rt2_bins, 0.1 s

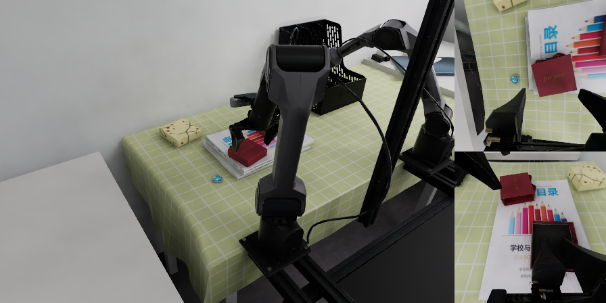R 362 15 53, 0 71 -71, 100 0 0, 31. L 256 178 96, 22 10 -97, -8 -99 -12, 99. Camera -362 667 631, 68 -45 -58, -55 -83 0

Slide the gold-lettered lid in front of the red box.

0 128 128 128 128 128 128 177 129 127 128 123 118 139 0
